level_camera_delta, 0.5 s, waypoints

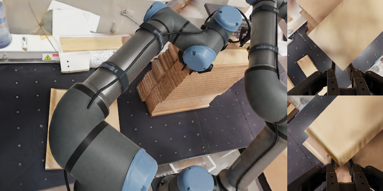R 692 622 818, -5 99 -10, -91 0 42, 27. L 388 624 617, 12 97 23, 91 -1 -42, 27. Camera 1007, 26 78 57, 95 -32 0

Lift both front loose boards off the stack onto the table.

R499500495500501500512 L501498504484501508512
